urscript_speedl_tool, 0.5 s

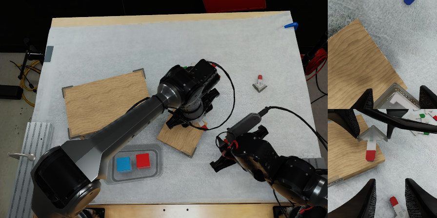R 146 702 190, -30 71 64, 81 -17 57, 29. L 74 737 261, 21 98 7, 82 -21 53, 44. Camera 837, -2 93 36, 100 2 0

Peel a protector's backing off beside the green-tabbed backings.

speedl(in_tool([0.025, -0.034, 0.062, -0.07, 0.16, -0.05]), a=5) # right
rq_move(181) # right
speedl(in_tool([0.002, 0.000, -0.001, 0.00, -0.01, 0.00]), a=5) # left
rq_move(254) # left
